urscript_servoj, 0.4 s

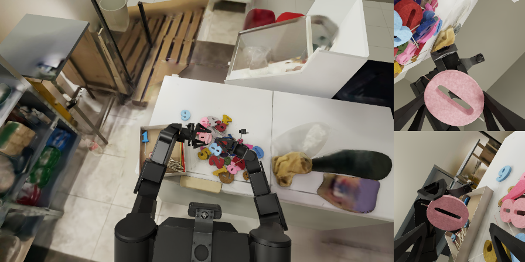R joints -21 18 20 -88 -93 11 47, 483 -61 151, 42 91 -1, 48 -22 -85, 83. L joints 38 -9 -17 80 112 59 -70, 487 -2 162, -3 -99 -15, 55 -14 82, 70. Camera 6 22 1140, 46 3 -89, 8 -100 1
servoj([-0.3688, 0.3187, 0.3449, -1.5423, -1.6144, 0.1931, 0.8274]) # right
rq_move(45) # right
servoj([0.6636, -0.1505, -0.2957, 1.4017, 1.9465, 1.0297, -1.2251]) # left
rq_move(76) # left

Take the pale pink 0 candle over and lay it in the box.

servoj([-0.3859, 0.5185, 0.4071, -1.7439, -1.3318, 0.0040, 0.9071]) # right
rq_move(71) # right
servoj([0.8145, -0.3657, -0.5419, 1.4126, 1.7722, 1.0100, -1.2915]) # left
rq_move(93) # left
